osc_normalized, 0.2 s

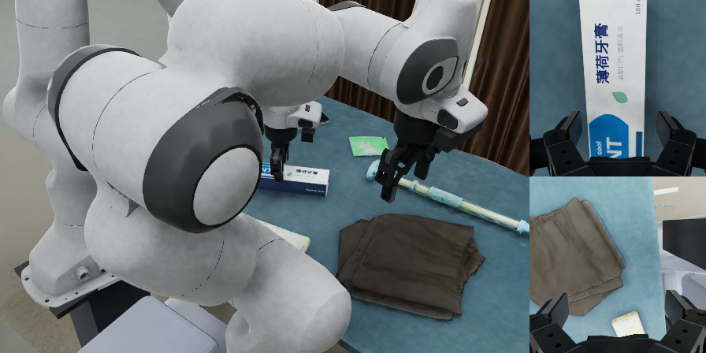R 326 -258 299, -4 2 -100, -100 5 4, 85. L 443 123 64, 10 6 -99, -84 -54 -12, 67. Camera -364 -608 922, 55 54 -63, 70 -72 0

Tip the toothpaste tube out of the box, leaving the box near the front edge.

[0.000, 0.000, 0.000, 0.000, 0.000, 0.000, -1.00, 0.027, 0.004, -0.063, 0.000, -0.002, 0.006, -0.99]
